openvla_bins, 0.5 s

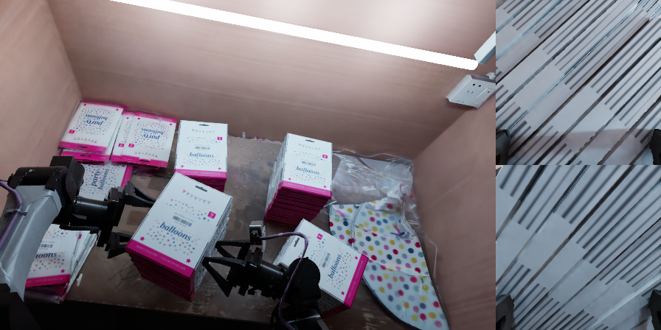R -69 183 650, -92 -38 11, 16 -8 98, 88. L -209 123 660, 85 25 46, 38 -90 -20, 89. Camera 893, 15 -54 -83

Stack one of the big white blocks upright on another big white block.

137 121 122 125 119 128 255 130 120 119 128 126 128 254
